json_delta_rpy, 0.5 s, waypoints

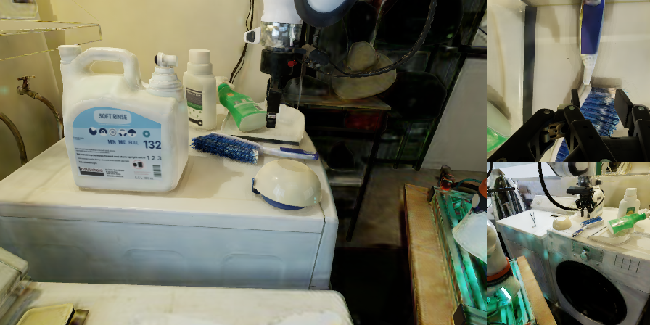R 543 75 100, 0 2 -100, -34 94 2, 40. Camera 336 723 339, 34 -81 -47, -91 -41 5

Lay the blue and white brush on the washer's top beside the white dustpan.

{"arm": {"position": {"x": -0.1, "y": -5.1, "z": -2.1}, "rotation": {"roll": -0.9, "pitch": -0.1, "yaw": -0.1}}}
